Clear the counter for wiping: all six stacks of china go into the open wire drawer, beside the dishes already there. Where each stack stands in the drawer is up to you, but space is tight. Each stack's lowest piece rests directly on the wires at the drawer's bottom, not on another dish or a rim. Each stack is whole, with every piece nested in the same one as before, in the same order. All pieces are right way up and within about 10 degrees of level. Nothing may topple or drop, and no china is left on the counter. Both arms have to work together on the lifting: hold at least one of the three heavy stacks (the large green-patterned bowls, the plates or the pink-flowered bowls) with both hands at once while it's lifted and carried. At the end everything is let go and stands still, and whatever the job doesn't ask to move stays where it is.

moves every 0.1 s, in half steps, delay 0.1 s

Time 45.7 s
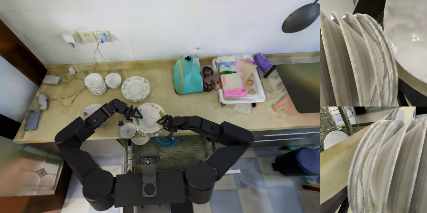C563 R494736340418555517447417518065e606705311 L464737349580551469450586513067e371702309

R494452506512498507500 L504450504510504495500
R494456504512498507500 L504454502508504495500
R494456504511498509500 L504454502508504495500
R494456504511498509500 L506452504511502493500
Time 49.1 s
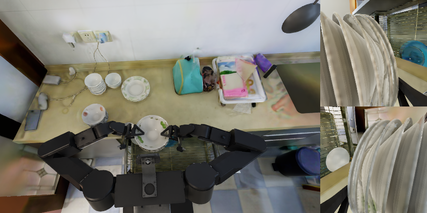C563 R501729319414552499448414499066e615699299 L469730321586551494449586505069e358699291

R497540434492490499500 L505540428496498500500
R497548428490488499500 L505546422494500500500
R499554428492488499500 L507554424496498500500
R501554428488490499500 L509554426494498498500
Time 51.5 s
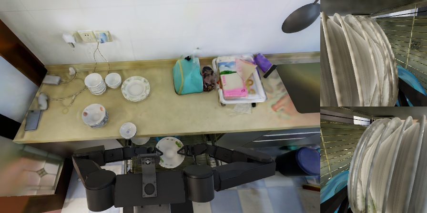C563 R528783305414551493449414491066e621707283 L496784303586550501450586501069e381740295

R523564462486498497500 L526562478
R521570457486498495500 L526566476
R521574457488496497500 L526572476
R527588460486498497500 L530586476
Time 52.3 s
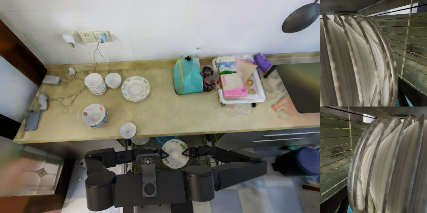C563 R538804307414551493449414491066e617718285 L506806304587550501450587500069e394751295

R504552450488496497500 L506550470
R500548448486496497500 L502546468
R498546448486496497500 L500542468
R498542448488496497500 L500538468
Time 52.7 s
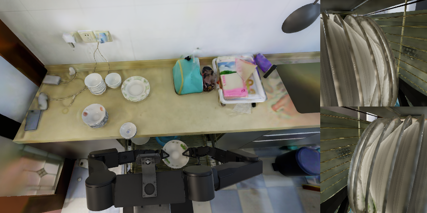C563 R539810308414551493449414491066e614722286 L507812305587550501450587500069e397753295

R500534448488496497500 L502530466
R500534446486496497500 L502530466
R500534446486496497500 L503530464
R498538446488496497500 L501534464
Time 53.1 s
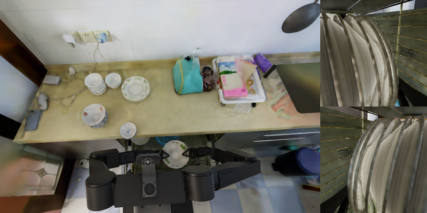C563 R540813308415552494449414491066e613725286 L507815305587550502450587500069e398754295

R498536446488496497500 L501532462
R498530446488496499500 L501526464
R500524446488494497500 L503520464
R500520446486494497500 L503516464
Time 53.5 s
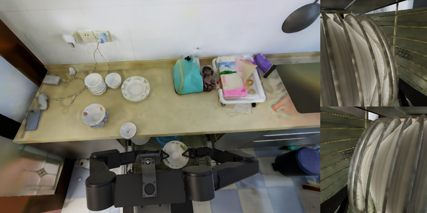C563 R539815308414551494449414491066e612727286 L507817305586550502450587500069e399755294

R498518446486494497500 L501516464
R498518448488496497500 L500516466
R498518450488496497500 L500514466
R497514460490496499500 L500512470
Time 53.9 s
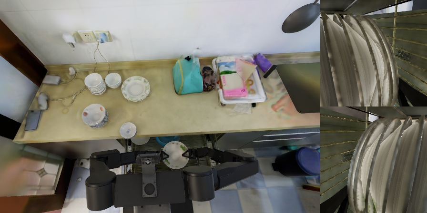C563 R540816306415552493449414492066e612727286 L507818304586550501450586500069e399755294

R498508472494496500500 L502506478
R497506480 L501506482
R497506482 L501506484
R497506484 L501504486
R497504484 L501504488
R497506484 L501504488
R497504484 L501502492
R497506484 L501502492
R497504484 L502502494
R497504484 L500502494
R497504484 L500502494
R497504484 L500502494
R497504484 L500502494
R497504484 L500502494
R497504484 L500502496
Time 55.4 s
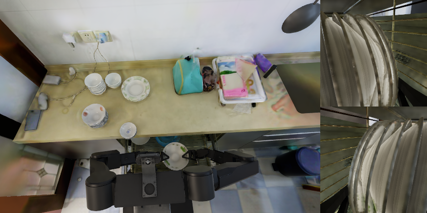C563 R540817304415552491449415493066e612727286 L507818303586550501450586501068e399755294

R497504484 L500502496
R497504486 L500502496
R497504486 L500502496
R497506484496500500514 L500504496500500500514
R497508484496500500513 L500506496
R499508490498500500521 L500508498500500502496
R504510504500502498513 L492514499498498504490
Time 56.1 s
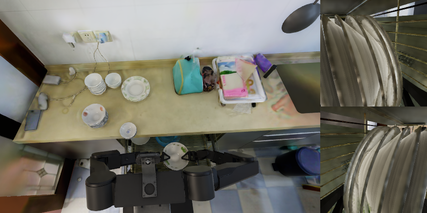C563 R538816301414550489450413493081e612727286 L508817302587549500451587502079e400755294

R507514509500502496507 L494512502498498504493
R509518509500502494500 L496508504
R511518509501504492500 L496506506
R513516511500504494500 L496506506
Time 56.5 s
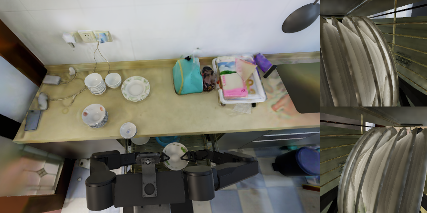C563 R537816301413549489452413493090e612728286 L508818301587550500450587502071e400756294

R516512507 L496506504
R528500508501502490500 L496508502
R537488509501502486500 L496506502
R551468512503500482500 L496506502
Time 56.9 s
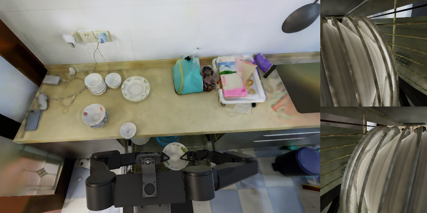C563 R538817301415551489449414494090e612727286 L508818301587550500450587502071e400756294

R565454517505500480500 L496506502
R550440532505502488500 L496506504
R533434540502504494500 L496506502
R517448537502506498500 L496506504
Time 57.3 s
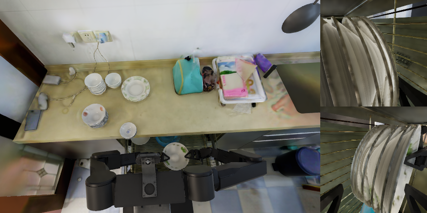C563 R546810304420559489441419494090e617717285 L508818301587550500450587502071e400756294

R506446532502506498500 L494504504
R498438532500508498500 L496504502
R491424537504506500500 L496504502
R480426531504506502495 L496504502
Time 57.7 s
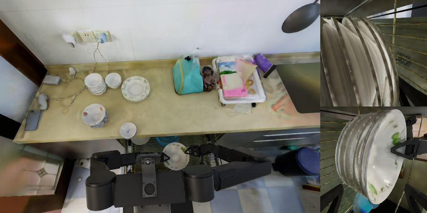C563 R545802308420559491441419497090e619712285 L508818301587550500450587501071e400756294

R471430520500508504495 L496502502
R473444510500506504500
R471444510502504502500
R467444510500508502500 L496502502
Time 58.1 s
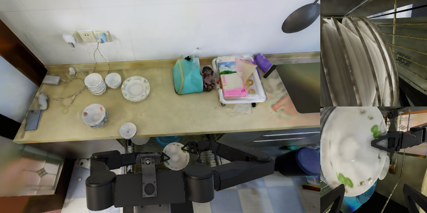C563 R537790312418557493443418501086e620707284 L508818301587550500450587501071e400756294

R455432511504508506500 L496502502
R455430507504506506495
R458430505502506504495
R459430507502506504500
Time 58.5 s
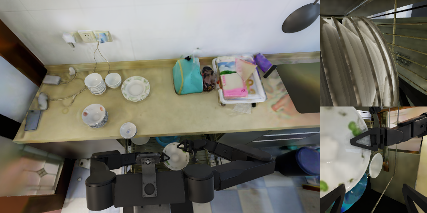C563 R528780313416554497446416505082e621705285 L508818301587550500450587501071e400756294

R476448504
R479448507504504502500
R477444512502508502500
R465424516504506506500
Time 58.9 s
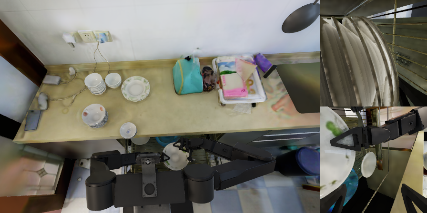C563 R521771314415552500448415508081e621704286 L508818301587550500450587501071e400756294

R477446510504504504500
R479446513506504502495
R479442521502506502495
R468422528506506506495
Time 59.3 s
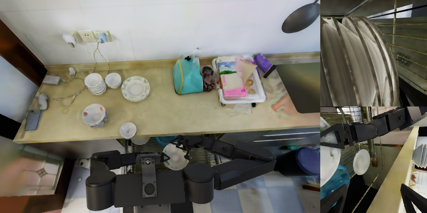C563 R516761316414550504450414510077e621702287 L508818301587550500450587501071e400756294

R466426534508506505500
R468430534506506504500
R474438534506504504500
R475448542508504503495
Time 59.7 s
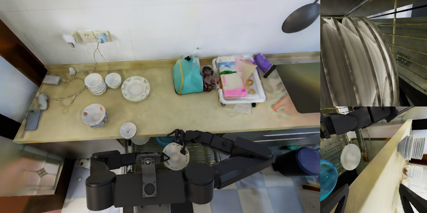C563 R510749322413548509453412512074e619701290 L508818301587550500450587501071e400756294

R474452554506508502495
R476454554506508502500
R480464563506508500500
R483474573502510498500
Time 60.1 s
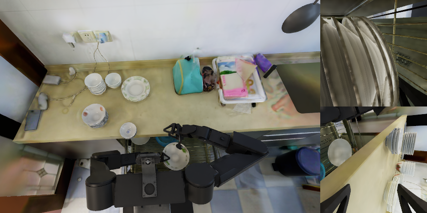C563 R504740329412546512455411511069e616702296 L508818301587550500450587501071e400756294

R478472585504512498500
R490478559504508500500e482512525
R490486559502508500500e480514525
R489494569500512498500
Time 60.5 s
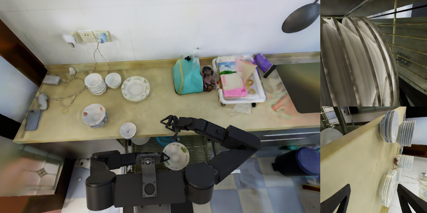C563 R500736341413546517455411511069e611704304 L508818301587550500450587501071e400756294

R478492583500512498500
R488486561502508498500
R492490564502510498495
R489496571500510498495
